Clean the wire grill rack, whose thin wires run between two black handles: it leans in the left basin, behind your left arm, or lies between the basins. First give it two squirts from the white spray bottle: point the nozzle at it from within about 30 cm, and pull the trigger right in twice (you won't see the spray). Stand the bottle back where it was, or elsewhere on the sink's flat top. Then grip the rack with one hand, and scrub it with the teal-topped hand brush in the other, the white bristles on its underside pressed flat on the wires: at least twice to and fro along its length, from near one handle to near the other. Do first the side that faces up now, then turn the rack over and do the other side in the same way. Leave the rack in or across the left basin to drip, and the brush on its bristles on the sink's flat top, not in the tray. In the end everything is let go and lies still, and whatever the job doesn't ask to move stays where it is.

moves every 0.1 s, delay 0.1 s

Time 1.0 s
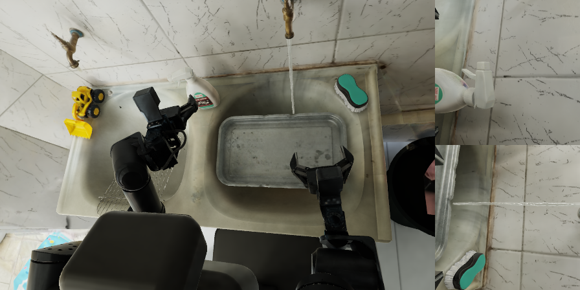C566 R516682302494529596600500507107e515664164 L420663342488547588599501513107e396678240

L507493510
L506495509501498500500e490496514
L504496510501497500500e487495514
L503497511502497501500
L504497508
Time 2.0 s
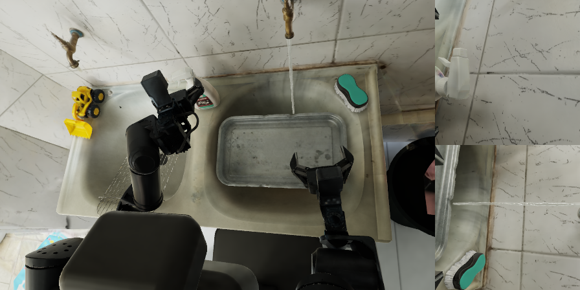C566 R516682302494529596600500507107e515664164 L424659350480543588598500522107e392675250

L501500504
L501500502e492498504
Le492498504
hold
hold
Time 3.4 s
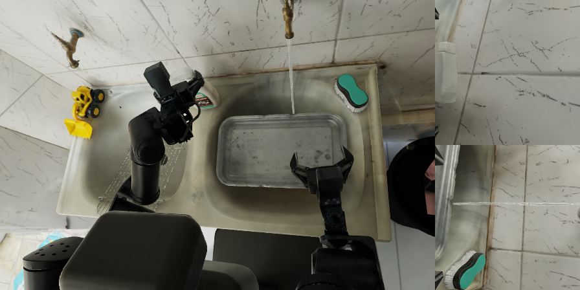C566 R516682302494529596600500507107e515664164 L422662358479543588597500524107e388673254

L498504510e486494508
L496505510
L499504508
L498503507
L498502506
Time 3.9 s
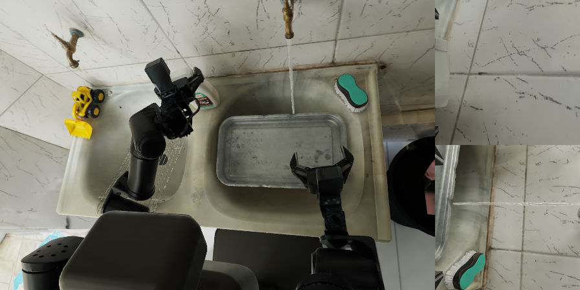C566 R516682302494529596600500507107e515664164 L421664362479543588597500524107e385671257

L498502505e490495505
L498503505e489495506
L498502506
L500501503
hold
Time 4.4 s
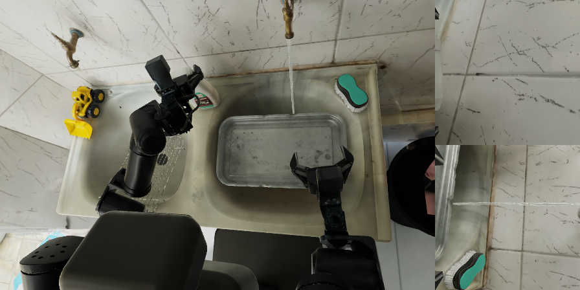C566 R516682302494529596600500507107e515664164 L420665365478543588597500524107e382669259

hold
hold
L500500500501500501460
L500500500501500501460
L500501500500500500460
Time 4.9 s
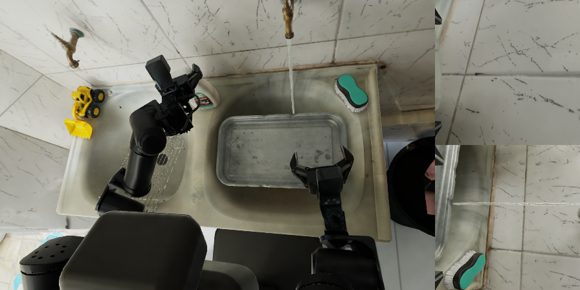C566 R516682302494529596600500507107e515664164 L420665365478542588597500524091e382669259

L500501500500500500460
L500501500500500500460
L500500500500500500460
L500500500500500500460
R487501509501496500500 L500499500500501500490
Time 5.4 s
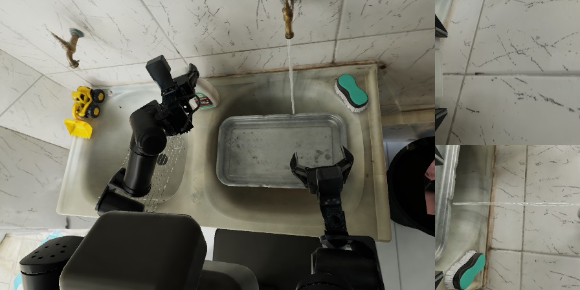C566 R516682302494529596600500507107e516664165 L421665365478542588597500524079e382669259

R475502517501492501500 L500497500500503500490
R469502522502489501500e531511524 L500496501500504500490
R479500516502493500500e534506518 L500496501
R479501515501492499500 L501495501501505500490
R472502519501491501500 L501495502501509500490e479492503
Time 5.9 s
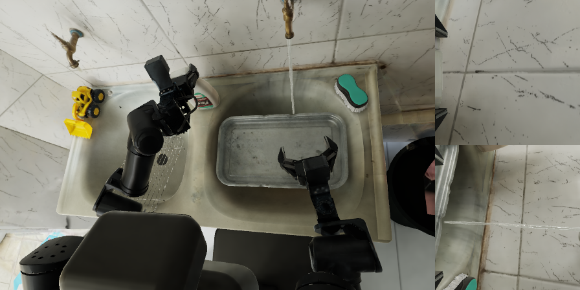C566 R505684309482527595598500518107e524667172 L421665365483542589598501518079e379668259

R469502522502490501500 L499495503501510500490e476491504
R478500516502493501500e516506522 L498494503501507501490
R479499516502494500500e516506523 L500495502501507500490
R473501519501492500500 L502495502501510500490
R469501522502491501500 L499495502501510500490
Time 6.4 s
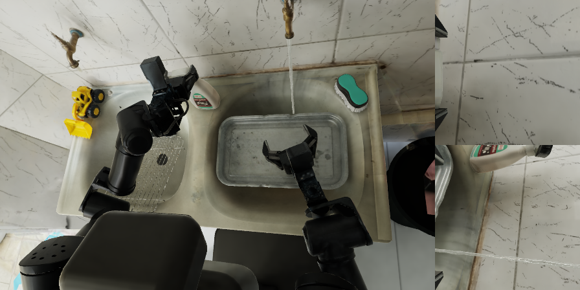C566 R492685317469525592595502532107e530672184 L422665366498543590600500502079e371665260

R480500516502494500500 L498495502501506500490
R479500516501494500500 L499495503501506500490
R473501519501491500500e505506530 L502495503501510500490
R469500522502491501500e505506534 L500495503501510500490
R480499516502494500500 L498495502501506500490
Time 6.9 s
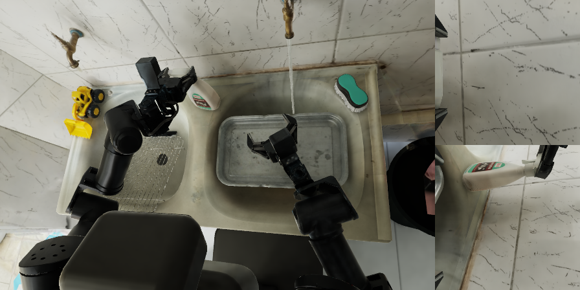C566 R479686326456523587590502544107e530675197 L423665366514543589599500485079e364662260

R479499516502493500500 L499495502501506500490
R473501519502492501500 L501495503501509500490
R470500522502491501500 L500496503501510501490
R478499516501494501500 L499496503501506501490
R479498517502494500500 L499496503501506500490
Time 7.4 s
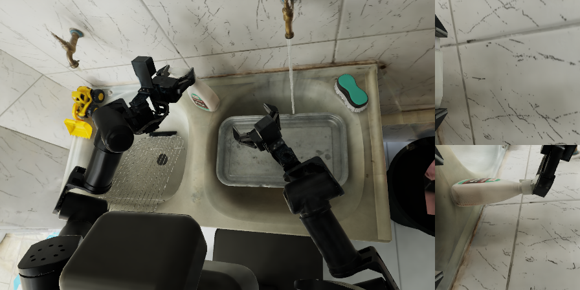C566 R467687334445521581583502556107e529677210 L423665367527543586595500470079e357658260

R473500519502492501500e499499532 L502496503501510500490
R469500522502491501500e498497537 L500496503501510500490
R479499516502494500500 L499496503501506500490
R479499516502493500500 L500497503501506500490
R473501519501491501500 L501498502501509500490
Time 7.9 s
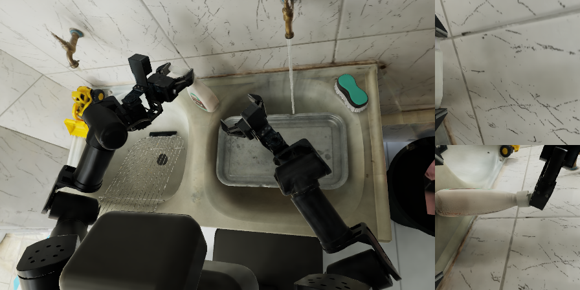C566 R455688342435518574575502566107e527677224 L425665367540543581590500456079e353654260

R472500521502491501500 L500498503501509500490
R478497516502493500500e498492530 L499498503501506501490
R483499513501494500500e502491527 L499499502501503501490
R486500512502494500500 L500499501501502500490
R488501511501494500500 L500499501
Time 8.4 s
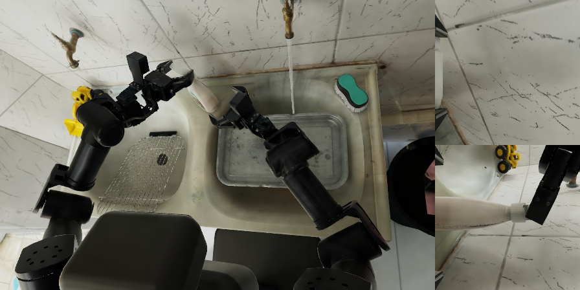C566 R443689349425516564565501576107e524674237 L425665367549542576584500445079e350651261

R488500508501495500500 L499500501
R491498507501497500500e502492516 L500500501500501500490
R492499505501497500500e505492514
R495500505501497499500
R496501504501497500500
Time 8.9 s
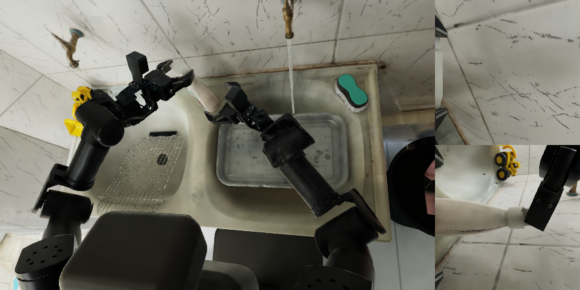C566 R439689352421515559560501580107e523671244 L425665368550542575583500444079e349650261

R495500504 L500501501500501500490
R493500504500498500500
R494499503e504493511
R497498502e506494508
hold
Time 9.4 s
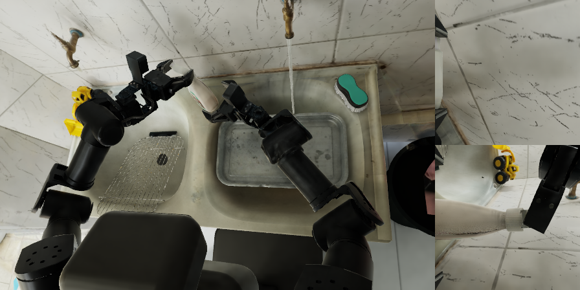C566 R436689354419514556557501582107e522669248 L425665368551542575583500444079e349650261

hold
hold
hold
R493502506 L500500499500501500522
R484504513500501500500 L500500499500501500522
R477502515 L499500499500500500519
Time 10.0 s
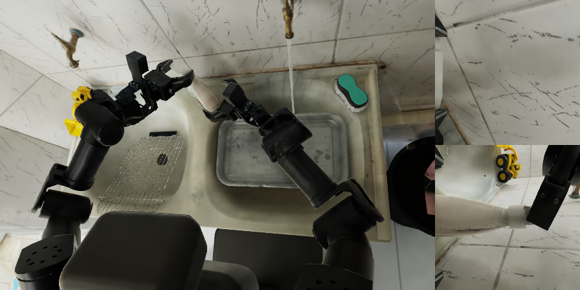C566 R435690356419515557558500582107e521668250 L425665368551542575582500443087e349650261

R476501515 L499499498500500500506
R483500512e488490517 L495495492
R488499507e496490514 L492492487
R492500505 L491492487
R495501504 L494494489
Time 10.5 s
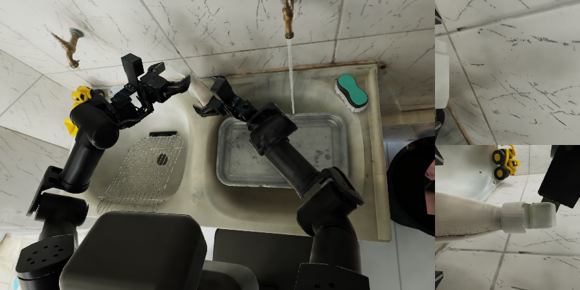C566 R427691361419514557558500582107e514664257 L423663365551542575583500444101e346649259

R494499503 L496496491
R494499502 L496497492
R495499501e502494508 L497497493
R495499501e504493508 L497497494
R498500502 L498497494
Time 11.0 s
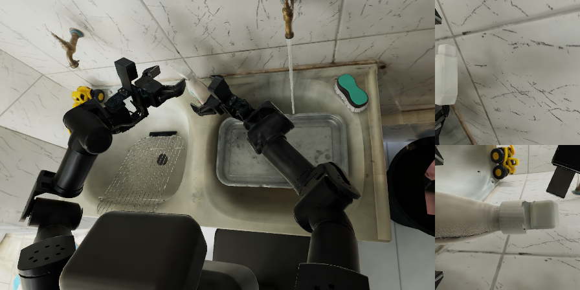C566 R424691362419514557558501582107e512663259 L420661361551542575583501444101e343648256

R498500502 L497498494
R497500502 L498498494
R497499500 L499499496
R497498499e502497503 L501499498
R498499499 L501499499
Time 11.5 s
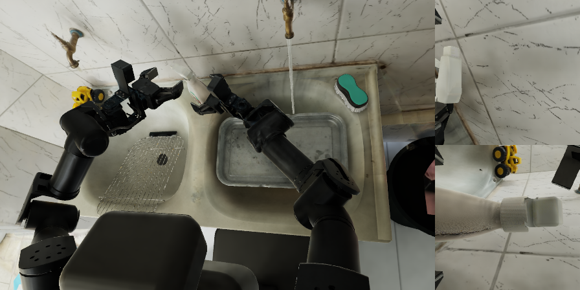C566 R424692363419514557558501581107e512661261 L419660360551542575583501444101e342647255

L501499499
L501499499
L501499498
L501499499
hold
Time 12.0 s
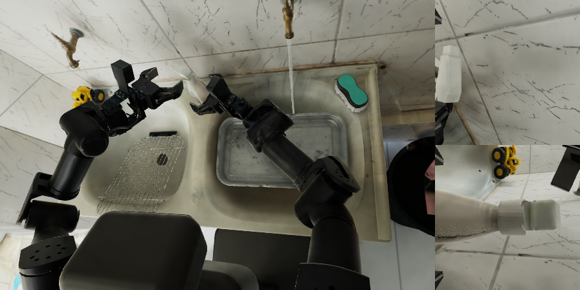C566 R424691363419514557558500582107e512661262 L419660359551542575582500443101e342647254

hold
hold
hold
hold
R501500501500501500460
R500500500500501500460
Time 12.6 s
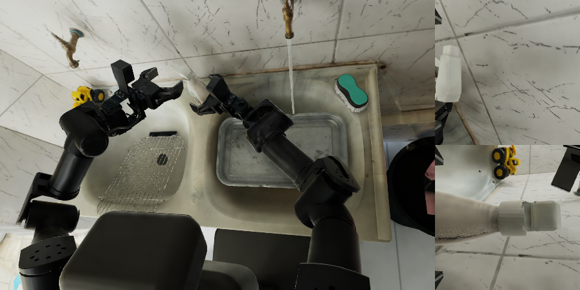C566 R424692363419514557558500582103e512661262 L419660359551542575582500443101e342647254

R499500499500500500460
R499500499500500500460
R500500500500500500460
R500500500500500500460
R500500500500500500460
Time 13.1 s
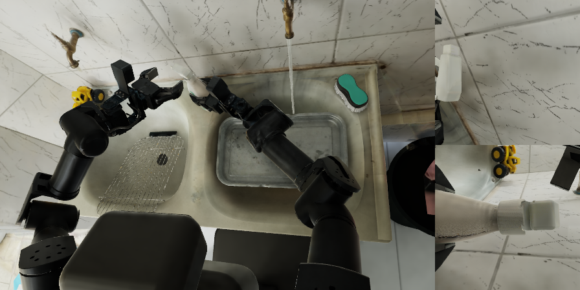C566 R424691363419514558558500581053e513661262 L419660359551542575582500443101e342647254

R500500500500500500460
R500500500500500500460
R500493498499499498490 L496498492500498496500
R500485495499498496490 L493496485500495491500
R500481493499496494490 L490500478499493489500
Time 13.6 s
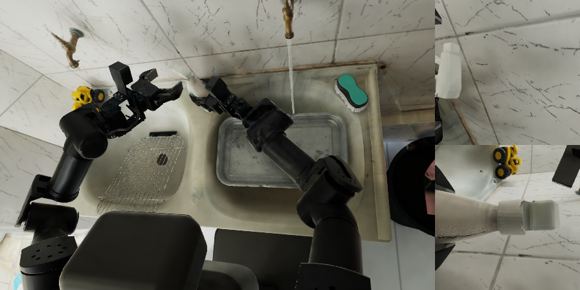C566 R424691362419517557557500582052e515660262 L419659357552540576583497445101e341648251

R499479492499495494490 L491504474498492487500
R499477488499495493490 L492508469498492486500
R499479483499494492490 L493511465498491485500
R499481478499493491490e523483509 L495515463498491485500
R499484475498493490490e522482509 L497517462498492485500
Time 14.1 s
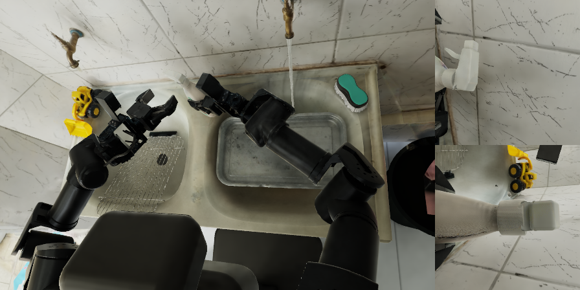C566 R424686354419533548550498587052e524657263 L415659344548527583587474458101e338653232

R499486484500495493490 L497514474498494491500e509514462
R499487482500495494490 L498514475497494491500e513513461
R500491473498494491490 L497511471499492487500
R499490478499495492490 L499513474498494489500
R498490478499494493490 L499515473497494490500
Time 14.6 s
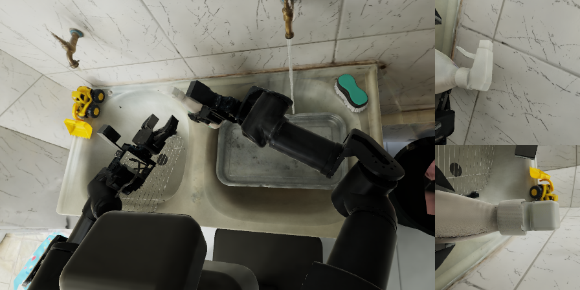C566 R425685342421549537540495591052e532651266 L414665329543519588584455469101e343660210

R499494471497493491490 L498512469499493488500
R499494476498494492490 L500514472498495489500
R498493476499494492490 L500515473498494489500
R499497470498494491490 L498513470499492488500
R498496474499494493490 L500515472497494490500
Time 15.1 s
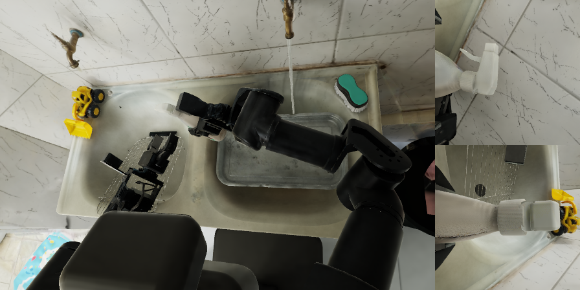C566 R426686327427564526530495595052e533646269 L414670316536511593576439478101e352660191

R498498475499494492490 L499514473497494490500
R499501471498494490490e492497505 L498512470499493487500e529490461
R496499474498494493490e491500504 L500514473498494489500e526490466
R493499474498494494490 L498514475497493490500
R496503474498495492490 L497510475498493490500
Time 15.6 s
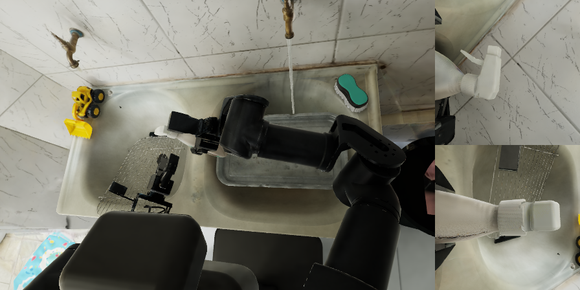C566 R427688313437576516520497598052e531645271 L413675303527506596565425487101e363656174

R495502475498494493490 L498512475498494490500
R495499486499496497490 L499508485498497494500
R497500490500497497490 L499507488498497495500e495493496
R497501489499497496490e496491507 L498503488499497495500e493494498
R496501489499497497490e496489508 L500506487499498496500
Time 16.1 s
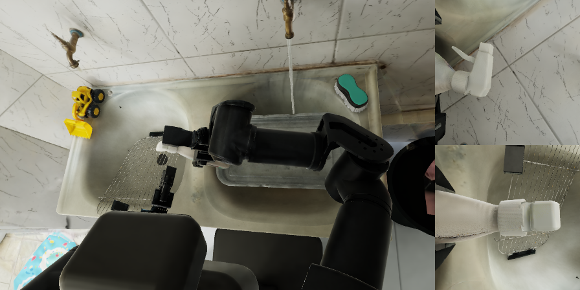C566 R427691303445583508513499599052e528644273 L412678294520504598555417492101e368652166

R497499495501498498490 L499504490499498496500
R497499496500498498490 L499504492499498497500
R497499495 L499502494500498497500e495498501
R497499496500498499490 L499503494499498497500e493498502
R498500495500498498490e499488507 L501503494
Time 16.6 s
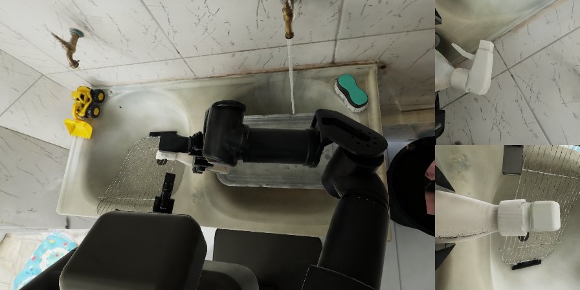C566 R427693299449586505510500600052e526641275 L412679290517504599549413495101e368649165

R497500494e498486508 L499502495500499498500
R498498501501499499490 L499502495
R499497502 L499502497
R498497502 L500501499e496500502
R498497501 Le496501503
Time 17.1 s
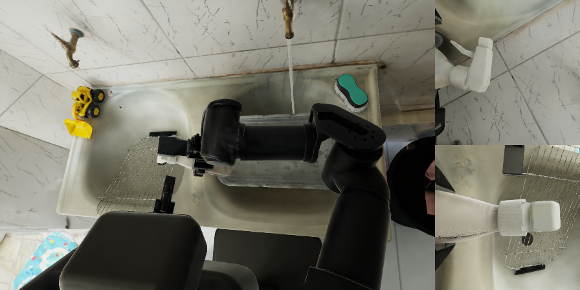C566 R427694297451587503508501600052e526638277 L412680288516503599547412495101e367648164

R498497501
R498497501
R498497501
R498498501
hold
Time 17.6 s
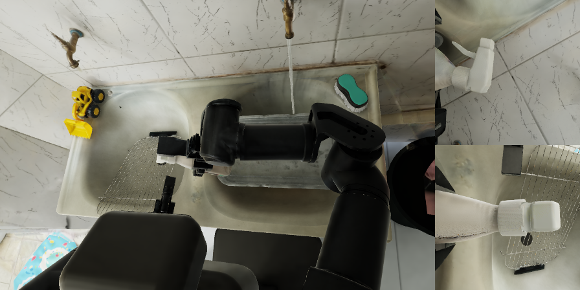C566 R426694297451587503508500600051e525638277 L412680288516503599547412495101e367649165

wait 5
L502503513500498499500
L505505523
L506503525500498499500
L503501515
L503499512e495511514
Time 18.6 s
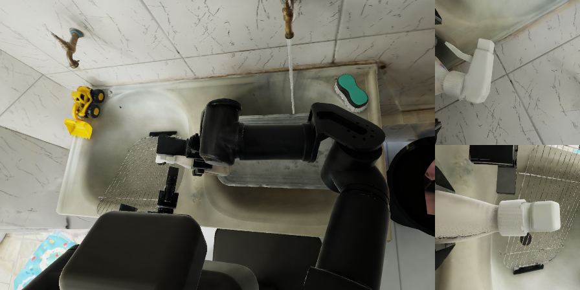C566 R426693297451587503508500600051e525638277 L413682295513504599547412498101e370655169

L503501513e492511516
L503499514
L502499511
L502500508
L501500507
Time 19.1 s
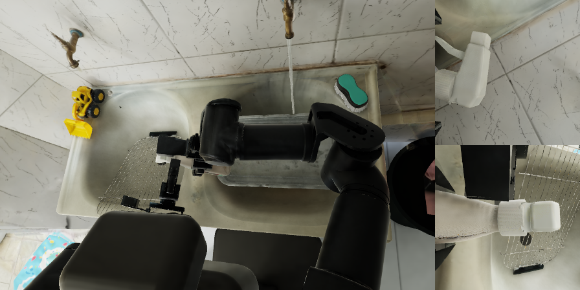C566 R426693297451587503508500600051e525638277 L414682301513504599547412498101e368660175

L501500507
L501500507e495505510
L501500507e494505510
L502500505
L501500502
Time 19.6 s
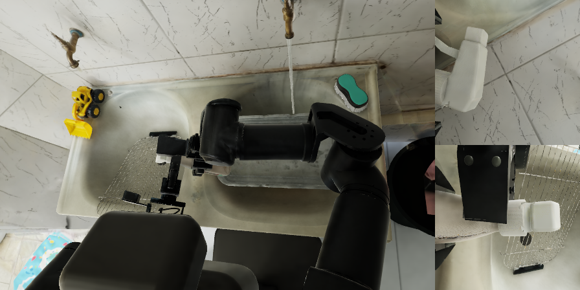C566 R426693297450587503508500600051e525638277 L414682304513504599547412498101e367662178

hold
hold
hold
L500500498500500500460
L499500496500500500460
L499500496500500500460
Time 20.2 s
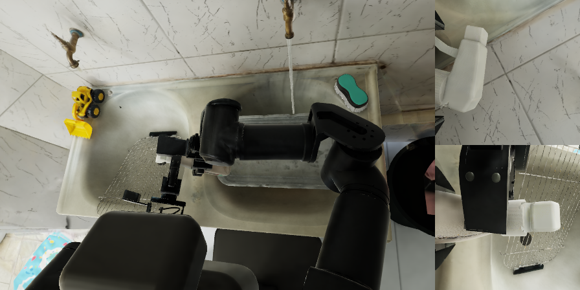C566 R426693297450587504508500600051e525638277 L414682304513504599547412498083e367662179

L500499498501500500466
R500501498 L499500500500500500477
R500501498 L498502500499500500483
R500501498 L498501500499499500484
L498501500500499500484
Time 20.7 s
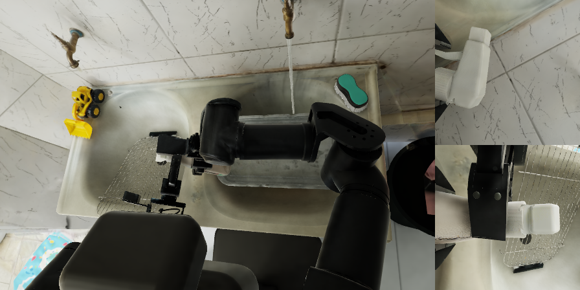C566 R426693298450587504508500600051e525637277 L415682304514504599546411497056e367662178

hold
hold
hold
hold
L499500502500500500540
L500500504500500500540
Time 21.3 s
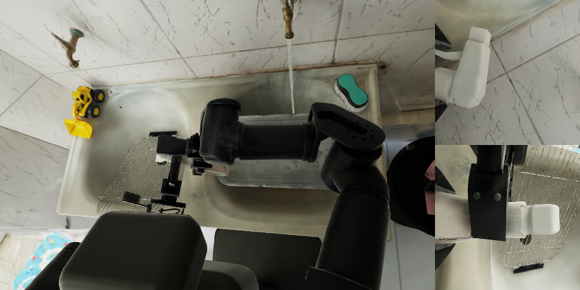C566 R426693297450587504508500600051e525637277 L414682304513504599546411497060e367662178

L502499503500500500533
R501500503 L504497501501501500514
R501500503 L504498500
R501500502 L504498500
R501500502 L504498500
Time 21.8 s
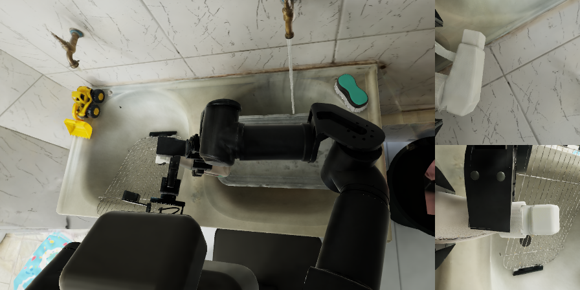C566 R426693297450587503507501600051e525638277 L413683305512504599546411498097e367662178

L504498500
L503498500
L502499500
hold
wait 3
L500500498500500500460
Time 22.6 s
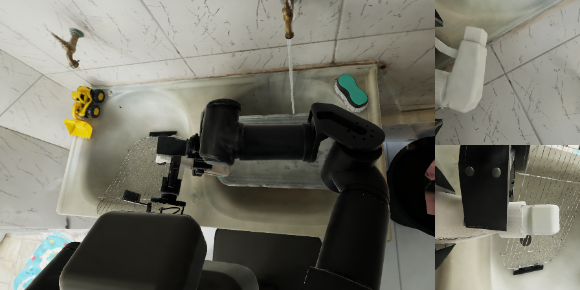C566 R426693297450587503508501600051e525638277 L414682305513504599546411497097e367662179

L499500496500500500460
L499500497500500500460
L499499499500500500469
R500500498 L498500500499499500479
R499500497 L497501500499499500484
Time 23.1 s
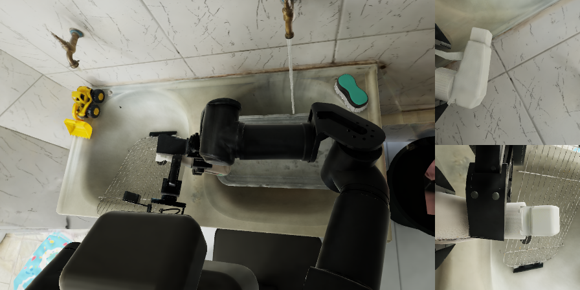C566 R426693298450587504508500600051e525637277 L415682304514503599546412496056e367662178

R499500497 L497502500499499500484
R500500498 L497502500500499500484
L498501500
L498501500
L498501500
L498501500
L498501500
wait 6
L499501500500500500540
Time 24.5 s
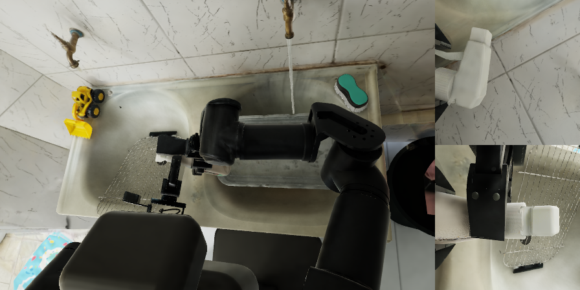C566 R426693298450587504508500600051e525637277 L415682304513503599546411497056e367662178

L499501500500500500540
R500500502 L500499499500500500533
R500500506502502501490 L502498497500500500514
R500493519503504505490e511492501 L499499483499500499500
R499486530504506510490e518492498 L496499469497500498500e491478480
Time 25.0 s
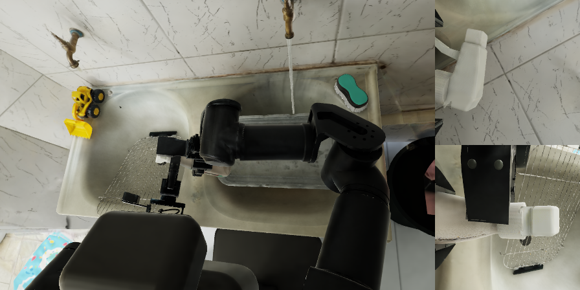C566 R425693297449586504508501600051e526638277 L414682303512504599546411497097e367661177

R504486533505507508490 L497501469496500499500
R504489532504507508490 L494501473495499497500
R500488535504507511490 L489500473493498495500
R502490536504507510490 L488500473492498495500
R502492536504507510490 L483500473491498495500
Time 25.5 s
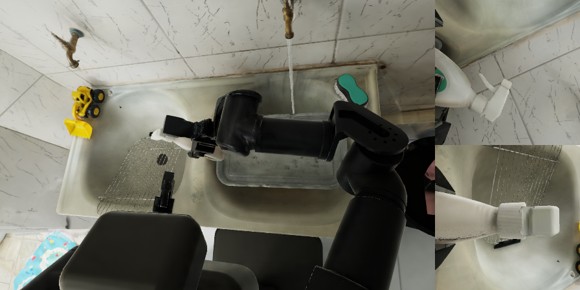C566 R425686313436575515519496598051e533637275 L410681289510511599541409506097e362649168

R500492537504507511490 L478500472491498495500
R501493536504507511490 L478500473492498496500
R502495535504507510490 L476501474492498496500e483459491
R501496534504507510490 L473501475491497495500e481456494
R501496535504507511490e496517492 L471501475491497496500
